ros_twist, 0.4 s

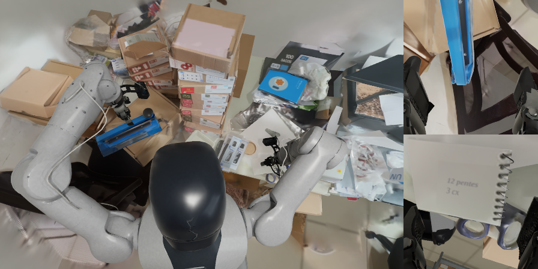R 279 -425 57, 9 15 -98, 12 -98 -14, 99. L 453 236 444, 2 -3 -100, -94 -35 -1, 85. Camera 24 -40 1273, 35 -2 -94, -9 -100 -1

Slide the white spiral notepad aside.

right_twist: {linear: {x: -0.006, y: 0.006, z: -0.064}, angular: {x: 0.00, y: 0.06, z: 0.02}}
right_gripper: {position: 0.100}
left_twist: {linear: {x: 0.000, y: 0.000, z: 0.000}, angular: {x: 0.00, y: 0.00, z: 0.00}}
left_gripper: {position: 0.085}
